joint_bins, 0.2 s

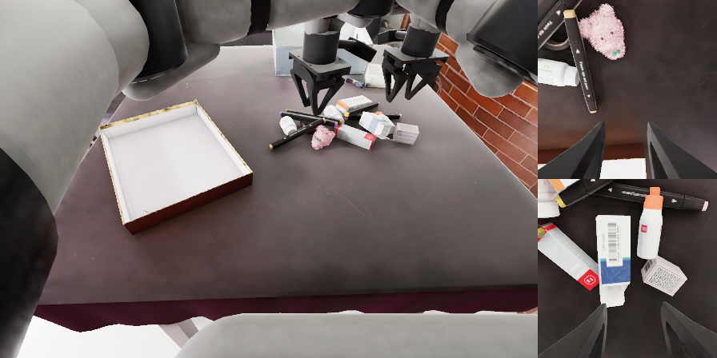R joints -81 1 -43 -24 -30 86 -96, 597 -223 114, 0 0 -100, 24 -97 0, 43. L joints -85 6 -64 -78 -11 87 -95, 528 -25 130, 0 0 -100, -90 -43 0, 34. Torso joints 400. Base. Camera 65 59 399, 70 0 -72, 0 -100 0

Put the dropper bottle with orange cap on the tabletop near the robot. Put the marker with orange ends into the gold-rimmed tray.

128 128 128 128 128 128 128 123 128 128 128 128 128 128 128 98 128 136 128 128
